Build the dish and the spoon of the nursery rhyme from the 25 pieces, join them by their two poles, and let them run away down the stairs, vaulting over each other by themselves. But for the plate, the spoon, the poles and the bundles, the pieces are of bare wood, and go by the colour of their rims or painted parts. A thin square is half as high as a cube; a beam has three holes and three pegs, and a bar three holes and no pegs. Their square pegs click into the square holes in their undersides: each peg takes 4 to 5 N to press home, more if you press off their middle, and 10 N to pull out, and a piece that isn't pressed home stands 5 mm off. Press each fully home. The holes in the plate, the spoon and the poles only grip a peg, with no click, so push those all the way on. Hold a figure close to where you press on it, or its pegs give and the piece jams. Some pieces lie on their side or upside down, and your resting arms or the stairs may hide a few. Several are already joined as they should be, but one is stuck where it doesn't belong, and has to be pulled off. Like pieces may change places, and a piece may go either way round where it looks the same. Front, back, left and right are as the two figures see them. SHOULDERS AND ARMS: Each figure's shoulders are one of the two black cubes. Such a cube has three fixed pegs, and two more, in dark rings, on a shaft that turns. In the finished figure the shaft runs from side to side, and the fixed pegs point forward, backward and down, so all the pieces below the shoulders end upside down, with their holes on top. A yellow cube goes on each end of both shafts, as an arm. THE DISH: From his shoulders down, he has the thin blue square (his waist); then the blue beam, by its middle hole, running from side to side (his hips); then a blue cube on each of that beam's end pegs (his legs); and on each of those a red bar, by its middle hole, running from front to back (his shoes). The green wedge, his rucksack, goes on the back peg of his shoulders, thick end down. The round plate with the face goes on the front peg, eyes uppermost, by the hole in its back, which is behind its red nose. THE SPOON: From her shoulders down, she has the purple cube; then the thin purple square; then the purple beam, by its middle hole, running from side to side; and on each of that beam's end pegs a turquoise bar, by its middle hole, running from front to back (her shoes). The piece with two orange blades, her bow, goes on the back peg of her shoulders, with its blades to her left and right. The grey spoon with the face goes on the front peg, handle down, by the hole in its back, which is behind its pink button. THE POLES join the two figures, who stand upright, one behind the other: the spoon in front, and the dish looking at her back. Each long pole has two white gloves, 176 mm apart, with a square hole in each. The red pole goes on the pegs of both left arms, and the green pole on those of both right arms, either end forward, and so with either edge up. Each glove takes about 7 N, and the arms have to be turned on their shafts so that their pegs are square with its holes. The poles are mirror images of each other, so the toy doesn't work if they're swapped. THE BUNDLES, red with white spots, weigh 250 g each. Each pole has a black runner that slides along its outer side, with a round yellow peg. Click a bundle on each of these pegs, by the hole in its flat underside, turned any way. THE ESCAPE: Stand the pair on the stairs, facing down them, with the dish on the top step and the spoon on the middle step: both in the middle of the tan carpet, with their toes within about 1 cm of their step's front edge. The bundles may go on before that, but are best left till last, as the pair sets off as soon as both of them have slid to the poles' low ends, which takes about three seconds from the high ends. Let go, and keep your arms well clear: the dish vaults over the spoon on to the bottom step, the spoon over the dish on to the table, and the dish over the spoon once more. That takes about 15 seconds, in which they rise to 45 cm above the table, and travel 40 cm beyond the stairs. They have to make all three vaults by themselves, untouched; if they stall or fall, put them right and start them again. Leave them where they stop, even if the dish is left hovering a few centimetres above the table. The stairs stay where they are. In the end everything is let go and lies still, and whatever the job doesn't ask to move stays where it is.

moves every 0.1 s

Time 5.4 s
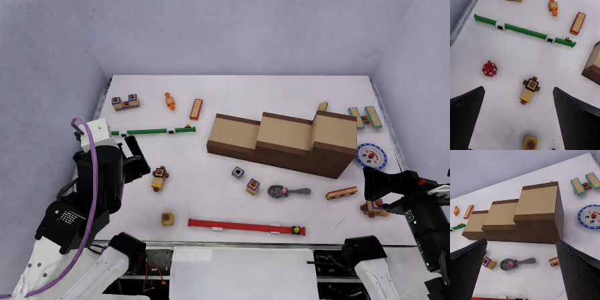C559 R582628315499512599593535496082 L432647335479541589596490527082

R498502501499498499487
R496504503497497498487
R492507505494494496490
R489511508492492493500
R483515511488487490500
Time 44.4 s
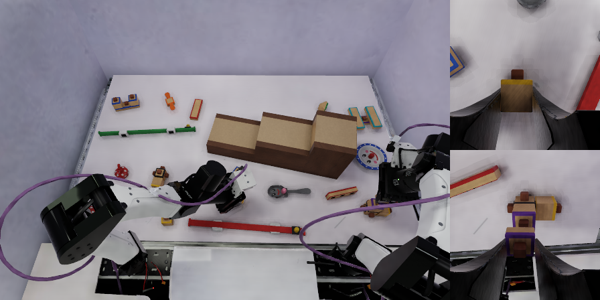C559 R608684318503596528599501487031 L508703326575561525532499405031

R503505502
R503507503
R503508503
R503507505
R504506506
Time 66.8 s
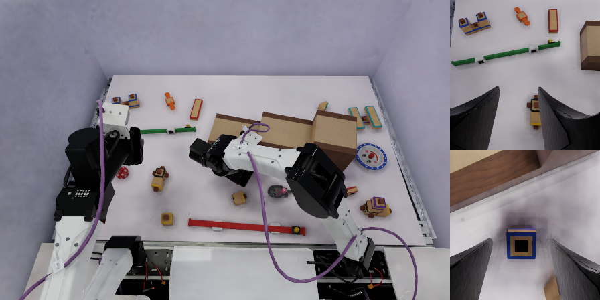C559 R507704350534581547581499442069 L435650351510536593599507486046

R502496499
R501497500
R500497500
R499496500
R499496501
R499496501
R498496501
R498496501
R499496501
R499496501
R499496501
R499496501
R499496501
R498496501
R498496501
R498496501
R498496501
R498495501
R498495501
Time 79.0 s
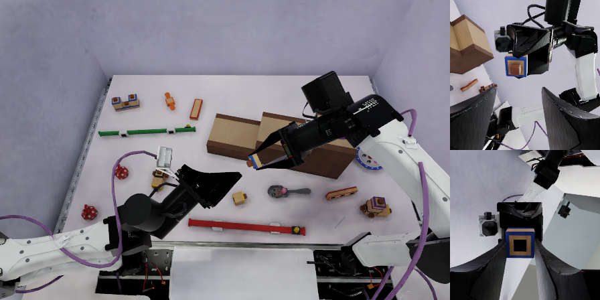C559 R513632322422562493543545421030 L503630315570480568516411457055

R496502500497499501490 L502507499
R497502500498499501490 L502507499
R497502500498498501490 L502507499
R497502500498498501490 L501507500
R497502500498498501490 L501507499
R497502500 L502507499
R497502500 L502507499
R497501500 L501507500
R498500500 L501507499
L501507499
L501507499
L501507500
L501507499
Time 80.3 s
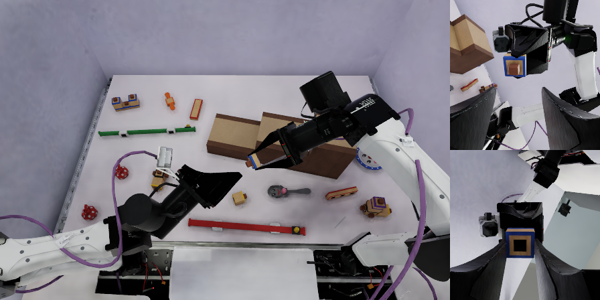C559 R513632322421561491543543421030 L503630315570480568516411457055

L501507499
L501507499
L501507499
L502507499
L502507499
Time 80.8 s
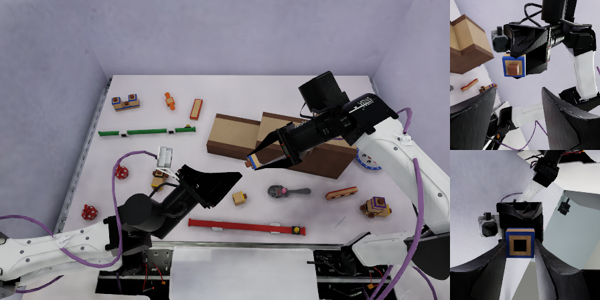C559 R512632322421561490543543421030 L503630315570480568516411457055

L501507499
L501507499
L501507499
L507508501500501501516
L513510503500501500516
L513509503500501500512
L509507503
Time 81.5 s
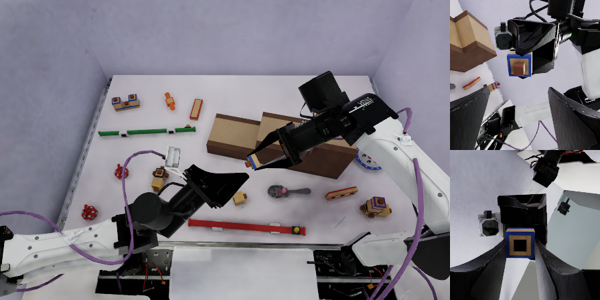C559 R512632322421561490543543421031 L507633316572483568519411458070

L503500501
L499495501502500497500
L503495506501500497500
L508496510
L508496510
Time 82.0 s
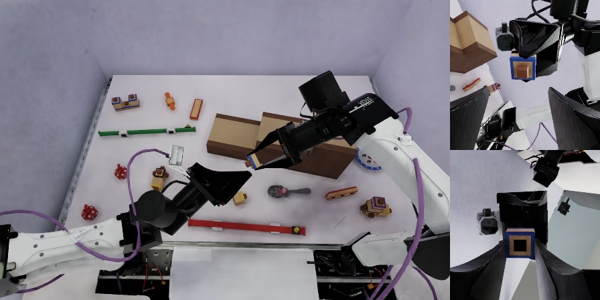C559 R512632322421561490543543421031 L508634318571483568519411458071

L509493508
L508485507502501496500
L506477507503500494500
L505476506503500494500
L505479505502500494500
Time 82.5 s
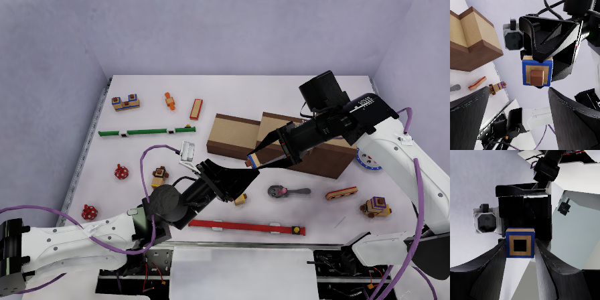C559 R512632322421561490543544421031 L512637320573486567522412459071

L504480507502500494500
L504480507502499494500
L503481507502499495500
L503482506502499495500
L501483505502499496500
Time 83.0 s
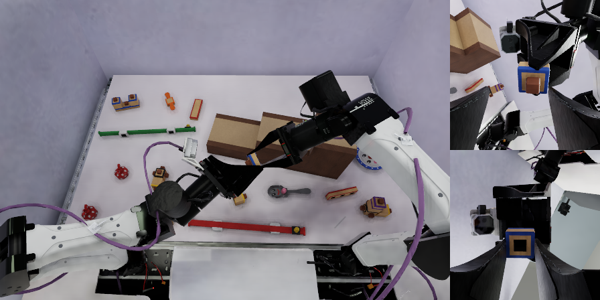C559 R512632322421561491543544421031 L514635322573485567520411459071

L501484504502499496500
L500485503502499496500
L500486503502499496500
L499486503502499496500
L499487502502499496500
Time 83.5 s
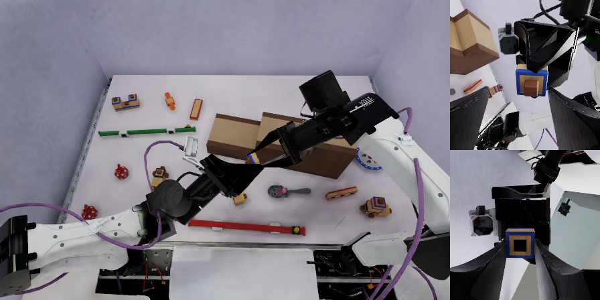C559 R513632322421561491543544421031 L514635322573485567520411458071

L499487502502499497500
L499487502502499497500
L499487502502499497500
L499487502502499497500
L499487502502499497500
L499488502502499497500
L499491502501499497500
L499495501
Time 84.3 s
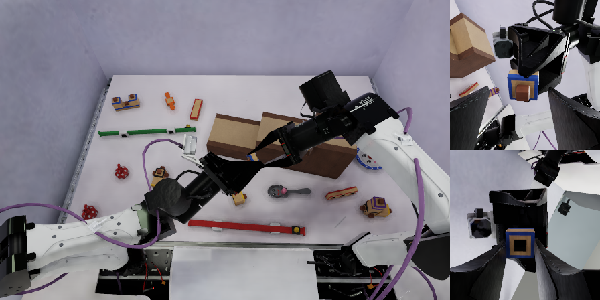C559 R512632322421561491543544421031 L514632323572482567517411458071

L500498501
L500498501
L500498501
L499498501
L499498501
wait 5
L498497502
L497495502
L497494502501500500500
L497494501
L498497499
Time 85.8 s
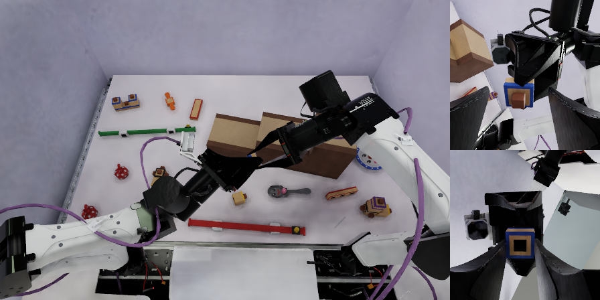C559 R513632322421561491543544421031 L513629324570480568516411457071

L499500497
L501503496
L501505496
L501505496
L501505496
L501505496
L501505496
L501504497
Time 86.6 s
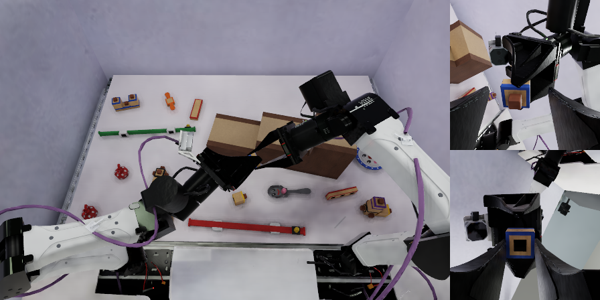C559 R513632322421561491543544421031 L513629324571480568516411457071

L501504498
L501504499
L501503499
L501502500
hold
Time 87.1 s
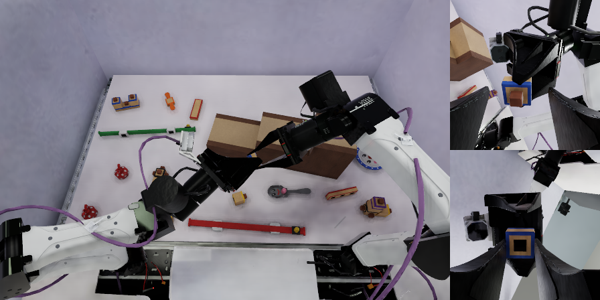C559 R513632322421561491543544421031 L513629324572481567517411457071

hold
hold
L500501500500499500460
L500501500500500500460
L500501500500499500460
L500501500500499500468
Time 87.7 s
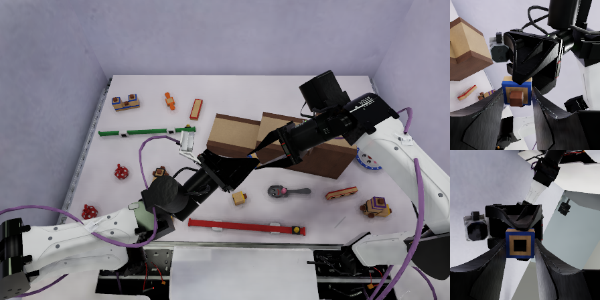C559 R513632322421561491543544421031 L513629324572481567517411457032

L500501500500499500469
L500501501500499500470
L499501501500499500470
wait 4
R500501500500500500515
R500501500500500500515
R500501500500500500515
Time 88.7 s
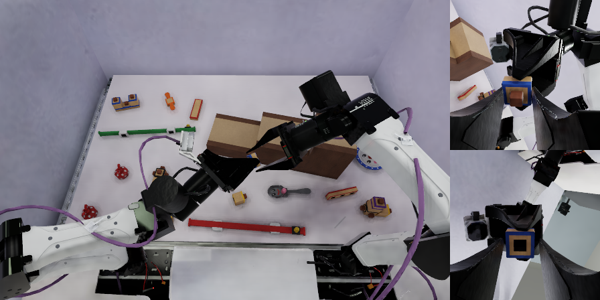C559 R513632322421561491543544421043 L513629324572481567517411457031

hold
hold
hold
hold
hold
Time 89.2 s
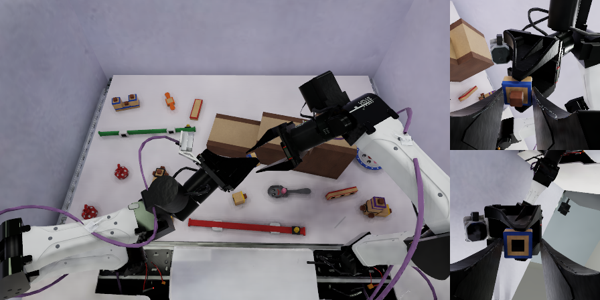C559 R513632322421561490543543421044 L513630324571481568517411457031

hold
R502498501
R504496501
R508493502
R512490502
R520483503
R525476504
R530478510504499501500 L499503503498499501490
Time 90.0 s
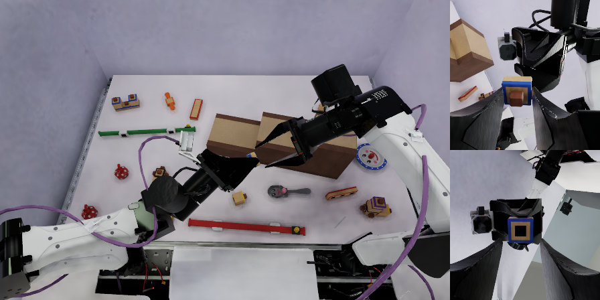C559 R519628324421560493541544420044 L513629324571481568517411457031

R533486514505499500500 L498505506496499501490
R530495516505498498500 L495509512492497503490
R527499516506498498500 L492513518488496504490
R519499512506497499500 L487518524482493506490
R515499508505497499500 L483516527479492505490
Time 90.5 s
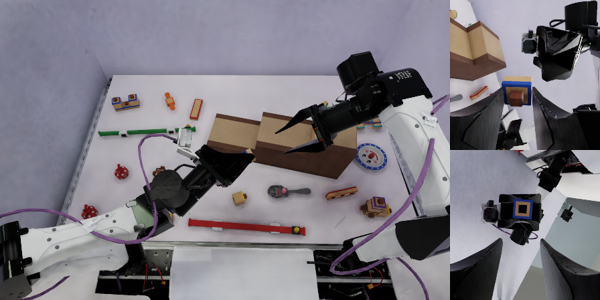C559 R529627332422562498540547421044 L510634330567491573524409467031

R508496502504496500500 L480517527477491506490
R504495500503497500500 L477522526475490506490
R502495499502497500500 L476529524474490508490
R501495499 L475532521474490509490
R501495500 L474534519474490509490
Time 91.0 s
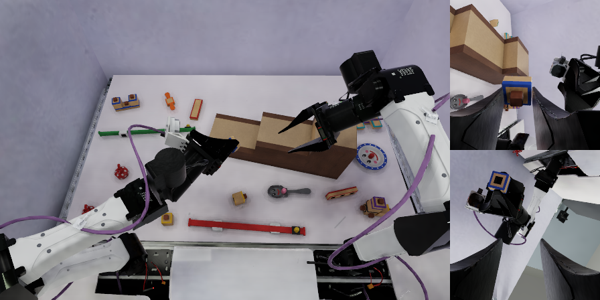C559 R531627332422563497542549423044 L501641341554515583535407494031

R501496500 L473535517474489509490
R501496500 L473538515474489510490
R501496501 L471539513474489510490
R501496501 L469538511475488510490
R501496501 L467536510475488510490
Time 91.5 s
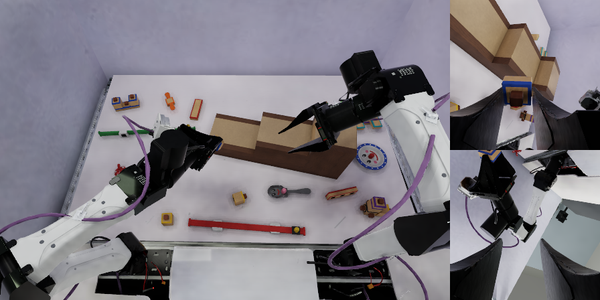C559 R531627332422563497542549424044 L489653349536542583546414524031

R501496501 L466535507475487509490
R501496501 L465533505475487509490
R501496501 L464532501475487508490
R500497500 L463531499475486508490
R500497500 L463530496475486508490
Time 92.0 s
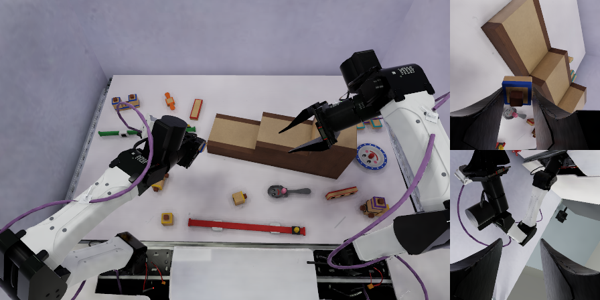C559 R531627332422563497543549424044 L476664354516565574549430551031

R500497500 L463529495475486508490
R500497500 L462527492475485508490
R500497500 L462526491475485507490
R500497500 L462524488475484507490
R500498500 L462523487475484507490
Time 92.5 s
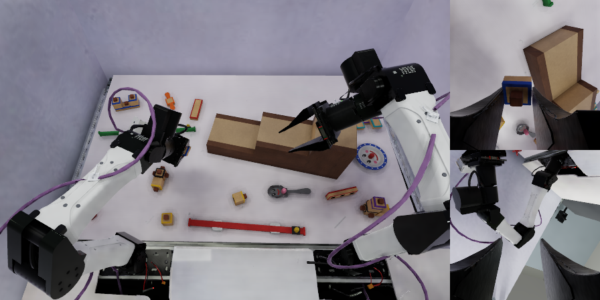C559 R531626332422563497543549424044 L463673355497582557544450575031

L462522485475484507490
L461521484475483508490
L461520482475483508490
L461519481475483509490
L461518479475483509490
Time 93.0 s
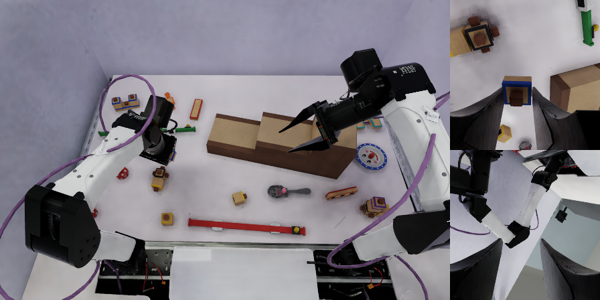C559 R531626332422563497543549424044 L451681354482593533533474591031

L463516479477484509490
L469512479480487509490
L475511480484489508490
L480510482487491507490
L482510485489492506490
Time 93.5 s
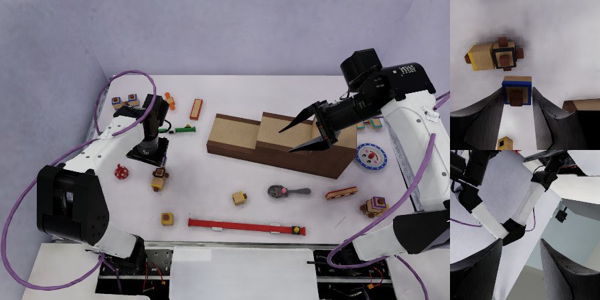C559 R531626332422563497543549424044 L443687352473595516523490597031

L483510486489493505490
L484509486490494505490
L487509486491495505490
L489508486492496505490
L490510486493496504490
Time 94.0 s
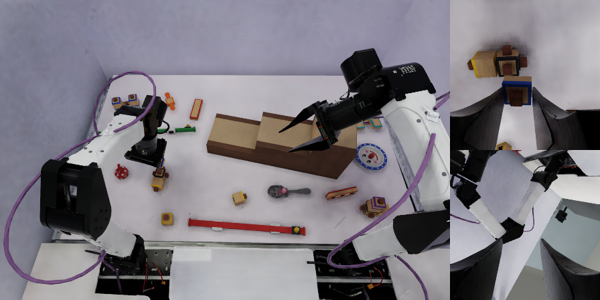C559 R531626332422563497543549424044 L441689352472595512521494598031

L490511485493496504490
L491511484492496504490
L491508486493496504490
L491506487493496504490
L491506487494496504490
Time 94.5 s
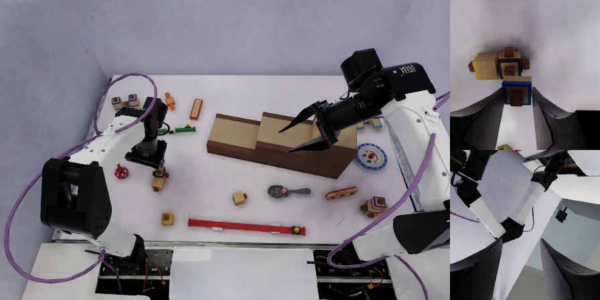C559 R531626332422563497543549424044 L441691351472595511521495598031

L491505487494496504490
L491505487493496504490
L491505486493496504490
L491505486493496504490
L491505486493496504490
L491505486493497504490
L491505486493497504490
L491505486493497504490
L491505486493497504490
L491505486493497504490
L492504487494497503490
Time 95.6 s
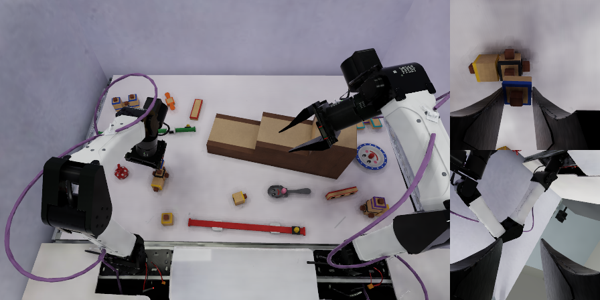C559 R531626332422563497543549424044 L440691351470595510520496598031

L494503488495497503490
L496502490496498502490
L498501492497499501490
L498501493497499501490
L499501493497499501490
L499500494
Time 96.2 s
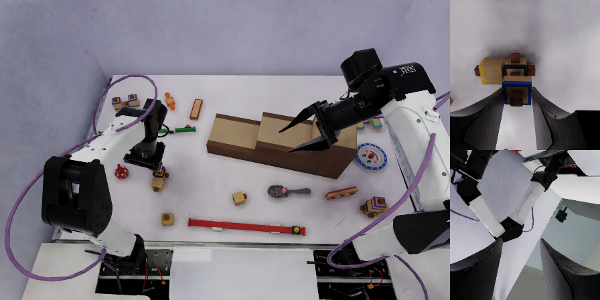C559 R531626332422563497543549424044 L439692350468595507518498598031

L499501494
L499500494
L499500495
L499500495
L499500495
L499500495
L499500495
L500500495
L500500497
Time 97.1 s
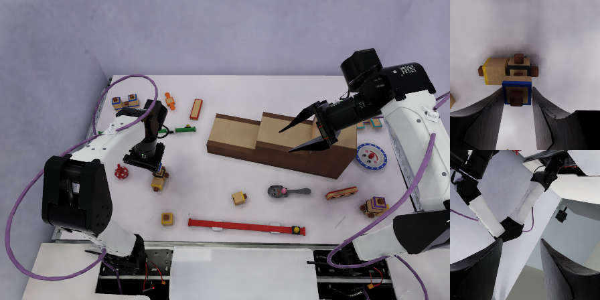C559 R531626332422563497543549424044 L439692349468595506517500599031

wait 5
L501500500
L502501501
L503502501
L503503501
L503504501
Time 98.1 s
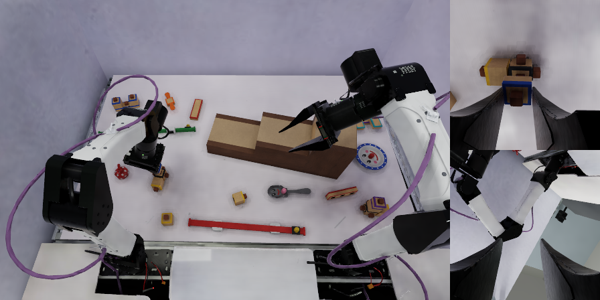C559 R531626332422563497543549424044 L438693348467594504516501599031

L502506502
L502507502
L502507502
L502506503
L503505504
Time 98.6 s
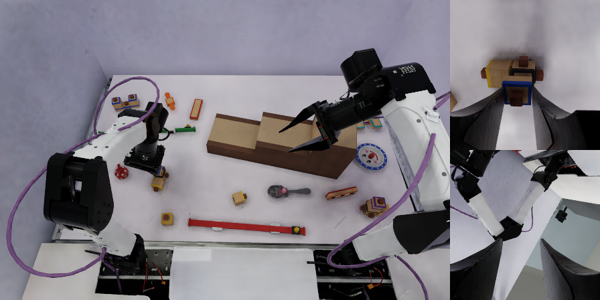C559 R531626332422563497543549424044 L438694347467594503516503599031

L503505505
L503504505
L503503505
L503503504
L502502504
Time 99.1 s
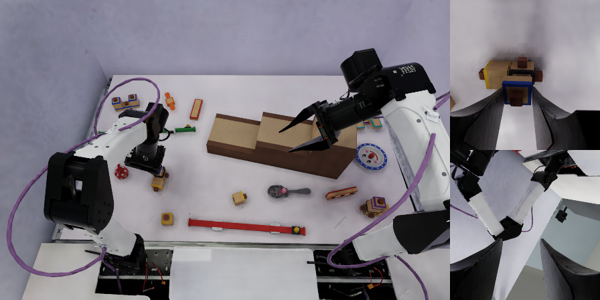C559 R531626332422563497543549424044 L438695348467594503516502599031

L502502503
L502501503
L502501503
L502501503
L502501503
L502501503
L502501503
L502501502
L501501502
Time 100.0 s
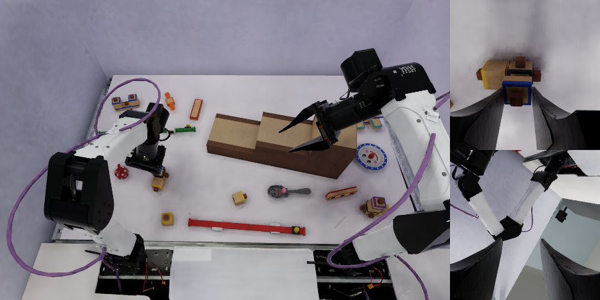C559 R531626332422563497543549424044 L439695348467594504516501599031

hold
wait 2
L502500500
L503501500
L503501500
L502501500
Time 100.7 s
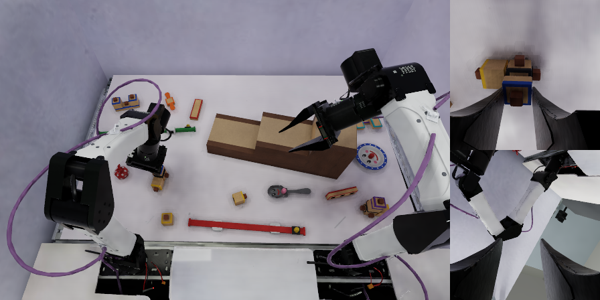C559 R531626332422563497543549424044 L439696348467594505517501599031

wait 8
L500503500
L500506500
L500507500
L500504501
hold
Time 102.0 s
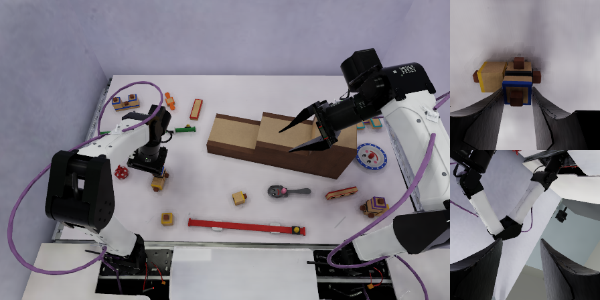C559 R531626332422563497543549424044 L439697348467594504516501599031

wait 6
L500502500
L500503500
L500509496498500499490
L500515492496500499490
L501519488494500499490
L501521485491501499490
L501520484491500499490
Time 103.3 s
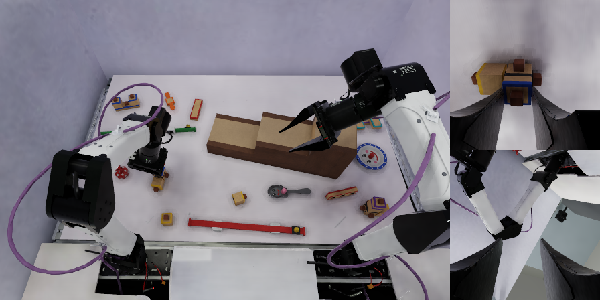C559 R531626332422563497543549424044 L439699348467594505516501599031

L501521482490500499490
L501521482490500499490
L501520481490500499490
L501520479491501498490
L500521477492501498490
L500521479491500497490
L500520482489500496490
L502520485487500498490
L504520486486501500490
